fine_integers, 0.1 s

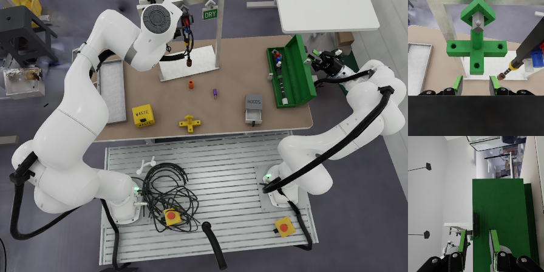R 606 -646 90, 56 79 26, 1 31 -95, 35. L 493 109 404, 57 9 -81, 16 -99 1, 43. Camera -182 3 1127, 34 -2 -94, -9 -100 -1
60618,-64648,8961,-12167,5065,-3784,3455,49350,10925,40423,-29438,-2492,-9418,4350

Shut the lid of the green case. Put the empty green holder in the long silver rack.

60896,-64273,9257,-12157,5043,-3794,3460,49728,10984,40264,-29438,-2494,-9419,4428
